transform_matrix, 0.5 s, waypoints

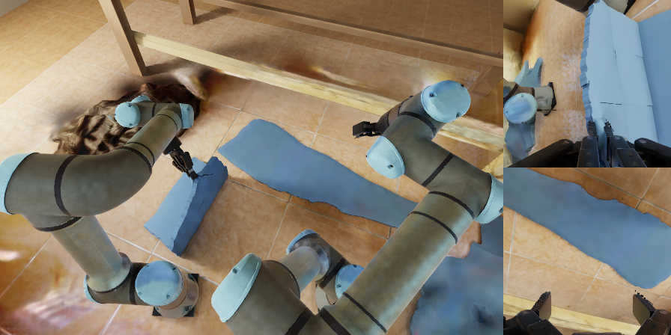R 379 -330 419, 48 2 -88, 0 100 2, 88. L 368 236 192, -58 -57 -58, 27 53 -80, 10. Camera -148 0 1043, 55 2 -84, 3 -100 -1
right matrix: -0.878 -0.003 0.479 0.379 0.007 1.000 0.017 -0.330 -0.479 0.018 -0.878 0.419; gripper: 0.088
left matrix: -0.763 0.275 -0.585 0.368 0.627 0.532 -0.569 0.236 0.154 -0.801 -0.578 0.192; gripper: 0.010

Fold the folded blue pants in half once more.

left matrix: -0.761 0.256 -0.596 0.380 0.634 0.491 -0.598 0.265 0.140 -0.833 -0.536 0.185; gripper: 0.000
